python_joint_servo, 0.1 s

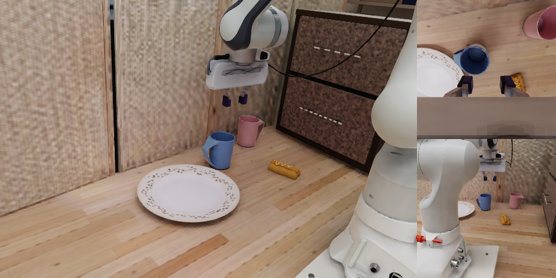R joints -1 4 -7 -135 0 141 44, 507 -67 213, 1 -2 -100, -11 -99 2, 45. Camera -153 626 505, 68 -62 -41, -64 -76 9
arm.servo_j([-0.011, 0.076, -0.117, -2.358, -0.004, 2.462, 0.771])
arm.gripper.move(0.045)

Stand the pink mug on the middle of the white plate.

arm.servo_j([-0.055, 0.206, -0.135, -2.250, 0.014, 2.479, 0.656])
arm.gripper.move(0.044)
